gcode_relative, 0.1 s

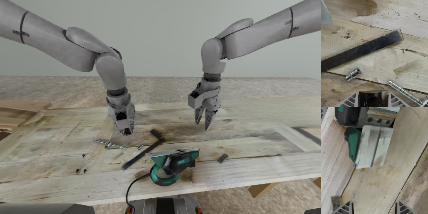R 300 -178 243, 5 -8 -100, 84 54 0, 47. L 274 188 219, 20 6 -98, -33 94 -1, 30. Base. Camera -118 27 611, 84 0 -54, 1 -100 1

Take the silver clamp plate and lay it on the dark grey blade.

T1 G91 G1 X-2.2 Y10.0 Z0.1 A2.1 B1.8 C-0.2 S48.4
T2 G91 G1 X1.9 Y-16.4 Z4.0 A0.1 B-0.4 C-6.3 S18.3
